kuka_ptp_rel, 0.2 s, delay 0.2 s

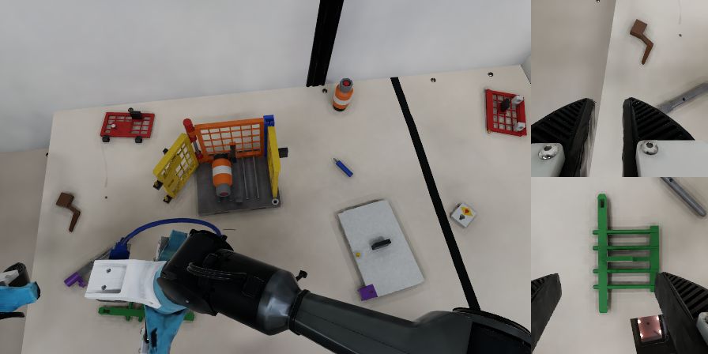R joints 58 109 -85 15 49 -27, 204 137 92, 3 42 -91, 98 -19 -6, 81. L joints 19 59 -34 -13 34 23, 264 355 123, 60 9 -80, 11 -99 -3, 20. Camera 119 -21 686, 41 -5 -91, -13 -99 0

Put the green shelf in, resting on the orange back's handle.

R: PTP_REL {A1 0.05, A2 0.15, A3 -0.16, A4 -0.21, A5 -0.06, A6 0.04}
R: GRIP(84.2)
L: PTP_REL {A1 1.73, A2 -1.22, A3 -0.77, A4 -5.09, A5 3.99, A6 4.62}
